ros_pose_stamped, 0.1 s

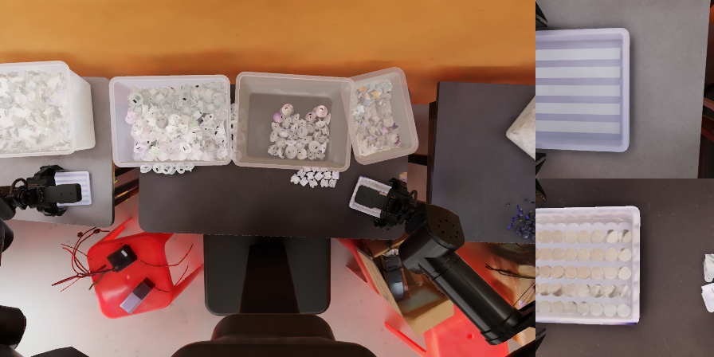R 173 -341 7, 1 0 -100, 94 -34 1, 105. L 207 603 -3, 0 0 -100, -100 -4 0, 104. Camera 303 12 950, -7 -1 -100, 0 -100 1
right_pose: {position: {x: 0.1729, y: -0.3412, z: 0.0068}, orientation: {x: 0.818, y: 0.575, z: 0.002, w: 0.001}}
right_gripper: {position: 0.1048}
left_pose: {position: {x: 0.2075, y: 0.6030, z: -0.0032}, orientation: {x: 0.722, y: -0.692, z: 0.000, w: 0.001}}
left_gripper: {position: 0.1039}

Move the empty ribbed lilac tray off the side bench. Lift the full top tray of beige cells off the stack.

right_pose: {position: {x: 0.1726, y: -0.3413, z: 0.0066}, orientation: {x: 0.818, y: 0.575, z: 0.002, w: 0.002}}
right_gripper: {position: 0.0941}
left_pose: {position: {x: 0.2076, y: 0.6033, z: -0.0032}, orientation: {x: 0.722, y: -0.692, z: 0.000, w: 0.001}}
left_gripper: {position: 0.0931}
